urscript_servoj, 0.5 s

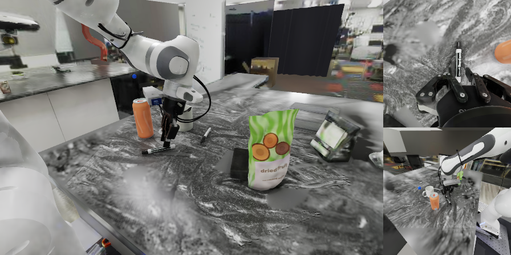R joints -11 -5 21 -133 15 112 30, 407 121 37, -29 15 -95, 49 87 -1, 41. Camera 33 -367 383, 65 62 -44, 67 -74 -5
servoj([-0.1908, -0.0954, 0.3650, -2.3292, 0.2563, 1.9577, 0.5242])
rq_move(135)

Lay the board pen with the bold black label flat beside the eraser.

servoj([-0.1859, -0.0529, 0.3696, -2.3343, 0.2370, 2.0166, 0.5198])
rq_move(133)
